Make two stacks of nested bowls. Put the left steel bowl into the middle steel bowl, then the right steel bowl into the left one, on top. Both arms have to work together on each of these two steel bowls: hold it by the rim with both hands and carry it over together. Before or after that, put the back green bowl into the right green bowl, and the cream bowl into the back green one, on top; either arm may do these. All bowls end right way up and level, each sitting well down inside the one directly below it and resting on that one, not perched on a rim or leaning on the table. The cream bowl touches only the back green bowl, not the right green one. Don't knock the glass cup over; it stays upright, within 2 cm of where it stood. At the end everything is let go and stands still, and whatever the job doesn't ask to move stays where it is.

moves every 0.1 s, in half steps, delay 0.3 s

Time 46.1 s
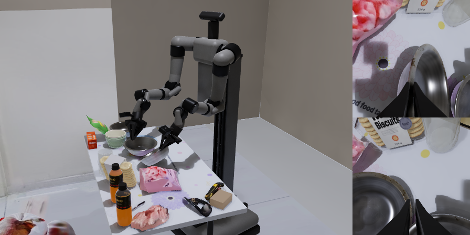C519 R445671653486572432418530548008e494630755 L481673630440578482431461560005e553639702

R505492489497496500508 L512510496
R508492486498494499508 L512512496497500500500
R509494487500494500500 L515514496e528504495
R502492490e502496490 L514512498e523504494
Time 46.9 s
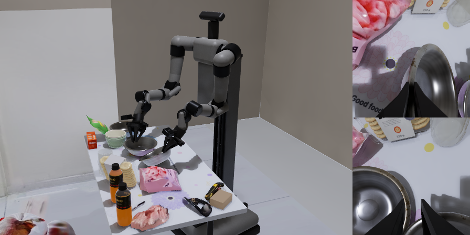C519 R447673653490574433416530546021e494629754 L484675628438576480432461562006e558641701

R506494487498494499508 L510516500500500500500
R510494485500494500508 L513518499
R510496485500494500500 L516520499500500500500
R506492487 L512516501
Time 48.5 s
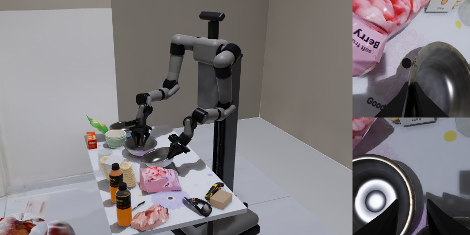C519 R454678650500578437413531538034e491626751 L490682624436573477433461563007e567642700

R501490488499496502500 L509520504500500500500
R505490486 L509520504
R506492487498496499500 L510524502
R504490488 L508518503
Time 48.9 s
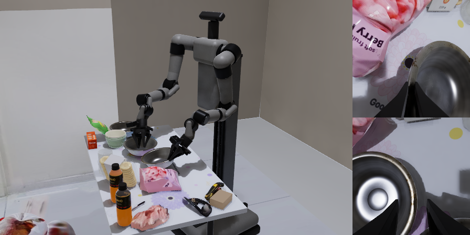C519 R456680649502579438412531536034e491626750 L491684623435572476434461564007e569642700

R502488487 L508520506500502500500
R502488487 L508520506499502502506
R504490488497496500500 L509524504
R502490490 L507520505
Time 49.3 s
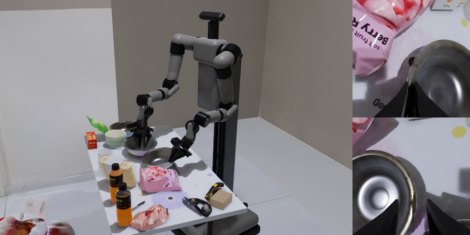C519 R457680649503579439412531535034e491625750 L492686623434571476434461564008e570642701

R500488490 L505516506
R499488492 L505512506
R499488492 L504512508
R500490493 L504512508
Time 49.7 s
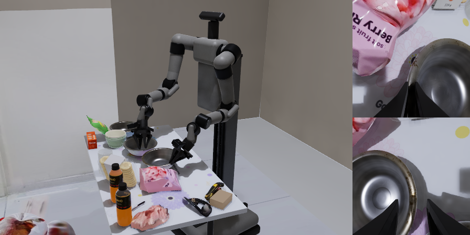C519 R458680648504579439411531534034e491625749 L493688622433570475435461565008e571642701

R499492494 L504512508
R501494496 L505510506
R501496498 L504508505
L504508505
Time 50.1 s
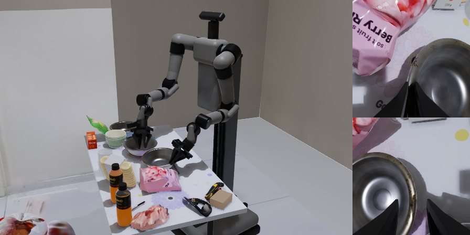C519 R457679648504579438411531534034e490625749 L493688622433570475435461565008e572642701

L505508503
L504506505
L504506505501500498515
L505506503501500498515
L499498502500500500510
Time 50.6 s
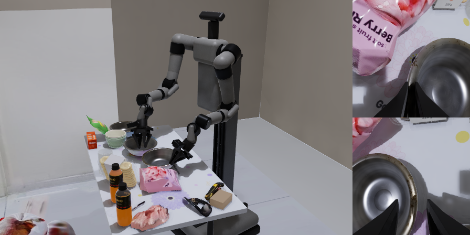C519 R457679647504578438411531533034e490625749 L493689622433570475435461565008e572642701

L492486494
L491486496
L492488497
L494490498
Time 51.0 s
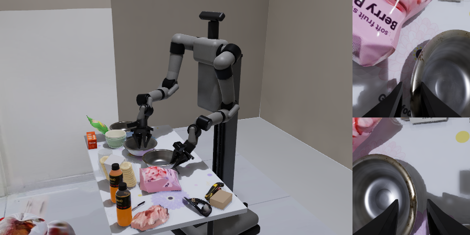C519 R457679647504578438411531533034e490625749 L494692624435572476434461564021e572642702

L497492498
L497494498
L498496499
hold
hold
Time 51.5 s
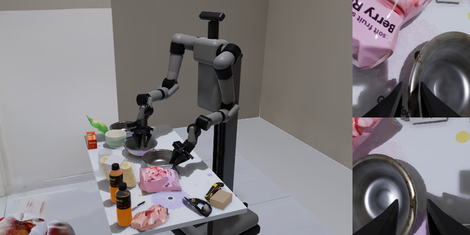C519 R457679647504578438411531533034e490625749 L494691623434572476434461564021e572642701

hold
R500514490499492502500 L503498502
R501532481499486502500 L505498503
R502540487499488502500 L505500503
R502534487499492502500 L505504503
R509528487 L505504503
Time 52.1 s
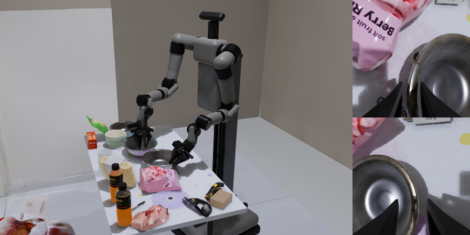C519 R458681646506578437410531530034e490624748 L493690623434571475434461565021e572642701

R509524491 L505504503
R506510492 L505504503
R504504498 L503500502
R501498498500500500466 L501498498499500502479
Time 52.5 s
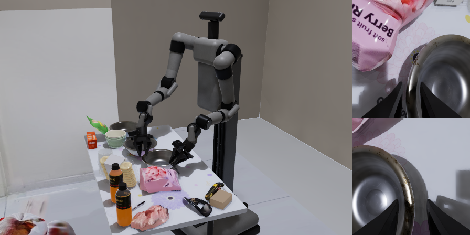C519 R459689644509578438408531525034e488621746 L494690623434571475434461565021e572642701

R501498498500500500466 L501498498499500502479
R500498497500500500481 L500498500500500500492
R496498499499502502492 L501500498500500500493
R497500500499502502492 L500498500500500500493
